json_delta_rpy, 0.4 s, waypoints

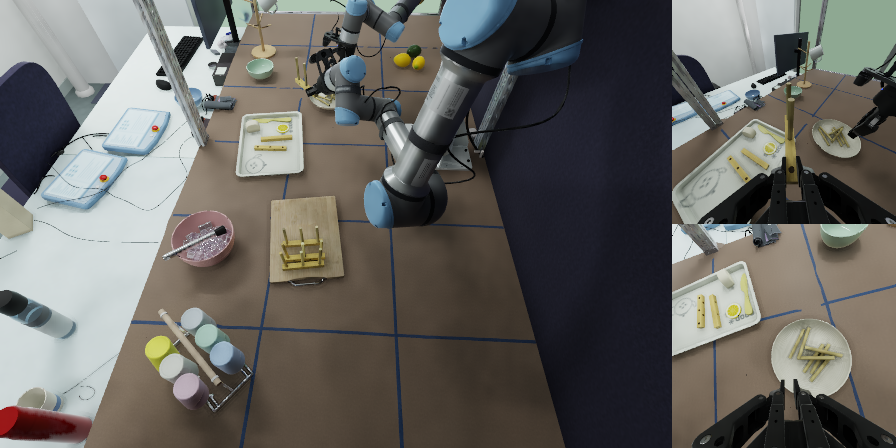R 411 -263 134, 23 11 -97, -19 -97 -16, 16. L 495 -24 245, 47 -60 -64, -79 -62 0, 18. Camera 357 1109 1015, 3 -57 -82, -100 -4 -1

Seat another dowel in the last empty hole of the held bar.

{"right": {"position": {"x": -15.5, "y": -26.8, "z": -25.7}, "rotation": {"roll": -6.9, "pitch": 13.1, "yaw": -11.1}, "grip": 0.18}, "left": {"position": {"x": 0.0, "y": 0.0, "z": 0.1}, "grip": 0.00}}
